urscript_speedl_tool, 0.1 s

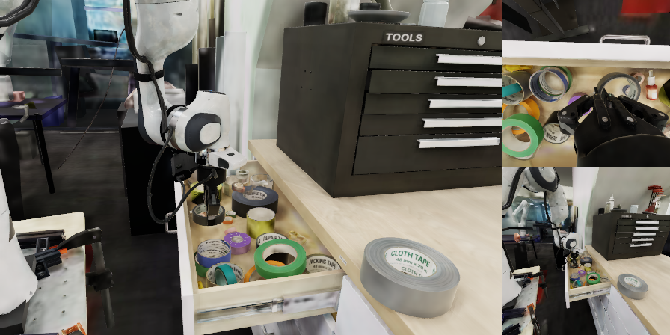R -90 454 796, 0 100 0, -24 0 97, 11. Camera 355, 2 35 94, 100 -5 0

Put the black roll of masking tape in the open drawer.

speedl(in_tool([0.006, -0.002, 0.086, 0.00, 0.00, 0.00]), a=5)
rq_move(255)
